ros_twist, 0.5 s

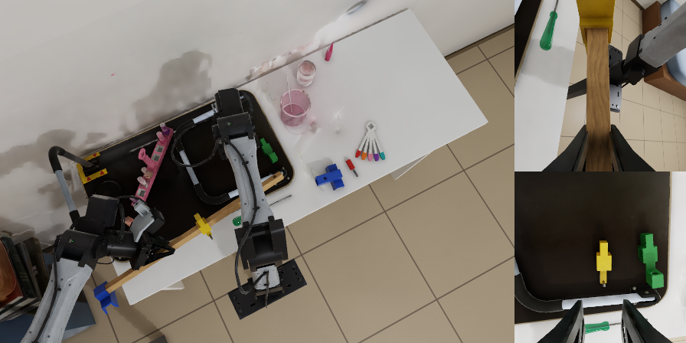R 359 -343 171, 17 -7 -98, -11 -99 5, 30. L 193 -77 210, -38 -70 -60, -79 -9 61, 16. Camera 15 -224 1249, 23 -12 -97, -45 -89 0

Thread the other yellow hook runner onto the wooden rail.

right_twist: {linear: {x: 0.037, y: -0.016, z: -0.095}, angular: {x: 0.06, y: 0.24, z: 0.00}}
right_gripper: {position: 0.030}
left_twist: {linear: {x: 0.000, y: 0.000, z: 0.000}, angular: {x: 0.00, y: 0.00, z: 0.00}}
left_gripper: {position: 0.000}
